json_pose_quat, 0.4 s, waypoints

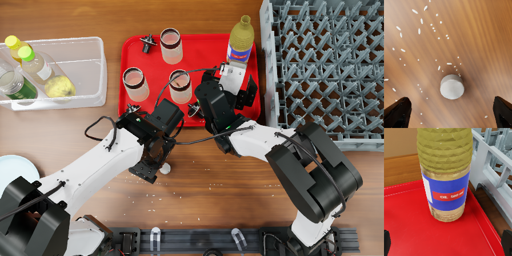R 425 -92 101, 89 -26 -37, -29 -96 -1, 94. L 197 111 67, 0 0 -100, 89 -46 0, 72. Camera 18 5 889, 31 1 -95, -1 -100 -2
{"right": {"position": [0.425, -0.092, 0.101], "rotation": [0.077, 0.818, -0.122, 0.557], "gripper": 0.094}, "left": {"position": [0.197, 0.111, 0.067], "rotation": [0.000, 0.856, 0.518, 0.002], "gripper": 0.072}}

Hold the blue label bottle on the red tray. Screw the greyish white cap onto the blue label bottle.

{"right": {"position": [0.463, -0.104, 0.105], "rotation": [0.094, 0.780, -0.102, 0.610]}, "left": {"position": [0.195, 0.088, 0.064], "rotation": [-0.006, 0.839, 0.543, -0.006]}}
